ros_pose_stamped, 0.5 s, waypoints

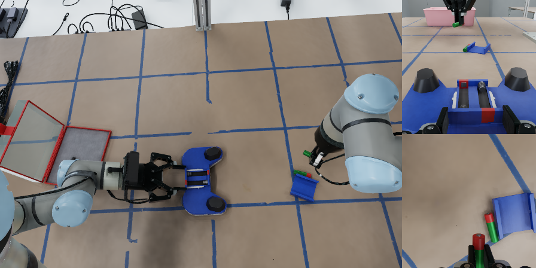R 422 -289 97, 0 0 -100, -83 56 0, 13. L 389 76 50, 0 -95 -31, -100 0 0, 62. Camera 171 -12 823, 42 4 -91, -3 -100 -6
right_pose: {position: {x: 0.4215, y: -0.2892, z: 0.0972}, orientation: {x: 0.467, y: -0.884, z: 0.001, w: 0.000}}
right_gripper: {position: 0.0130}
left_pose: {position: {x: 0.3889, y: 0.0758, z: 0.0502}, orientation: {x: 0.575, y: -0.570, z: 0.415, w: 0.415}}
left_gripper: {position: 0.0619}

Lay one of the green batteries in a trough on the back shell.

right_pose: {position: {x: 0.4367, y: -0.0920, z: 0.0914}, orientation: {x: 0.627, y: -0.771, z: 0.066, w: 0.094}}
right_gripper: {position: 0.0001}
left_pose: {position: {x: 0.3888, y: 0.0757, z: 0.0503}, orientation: {x: 0.574, y: -0.571, z: 0.415, w: 0.415}}
left_gripper: {position: 0.0223}
